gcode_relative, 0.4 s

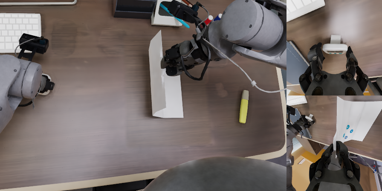R 364 -26 225, 2 42 -91, -3 -90 -42, 8. L 382 306 30, 21 -5 -98, -27 -96 0, 72. Camera 155 186 850, 20 -23 -95, -9 -97 21

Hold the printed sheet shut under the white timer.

T1 G91 G1 X1.1 Y45.6 Z-32.1 A-3.1 B0.2 C-0.2 S0.0
T2 G91 G1 X0.0 Y0.0 Z0.0 A0.0 B0.0 C0.0 S60.8
